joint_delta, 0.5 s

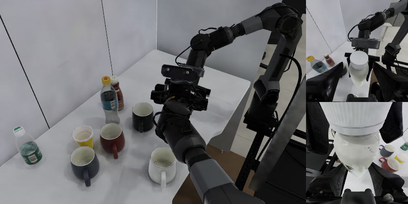R joints 36 89 -57 65 56 -103, 191 21 241, -15 82 -55, 98 18 1, 57. L joints -40 59 -42 -66 28 78, 189 33 317, 35 -86 -38, -93 -37 -3, 81. Camera -41 519 754, 41 -62 -67, -83 -56 0

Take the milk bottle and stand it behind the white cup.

R500500500500500500488 L487505507501481502465
